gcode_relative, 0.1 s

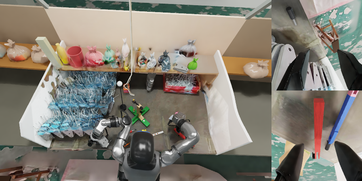R 230 -278 94, -17 -18 -97, 74 -67 0, 45. L 79 335 154, -24 44 -87, -89 26 37, 43. Camera -134 31 1120, 56 4 -83, 7 -100 1

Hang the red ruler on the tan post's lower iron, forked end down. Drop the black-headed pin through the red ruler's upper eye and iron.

T1 G91 G1 X0.4 Y-0.2 Z0.2 A0.0 B0.0 C0.0 S45.6
T2 G91 G1 X3.3 Y-4.7 Z-13.5 A-3.6 B-2.8 C1.8 S43.6
